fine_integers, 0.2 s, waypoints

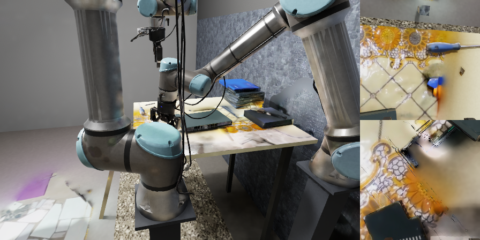R 345 251 49, 17 9 -98, -63 -75 -18, 74. L 593 240 308, 20 0 -98, 98 3 20, 72. Camera -443 336 462, 89 -18 -41, -20 -98 0
34502,25107,4907,-28027,10368,-1981,7393,59323,24018,30817,20770,21491,2110,7215

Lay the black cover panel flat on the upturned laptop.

27376,33477,3948,-30542,6431,-291,7399,59314,24027,30797,20776,21500,2100,7276
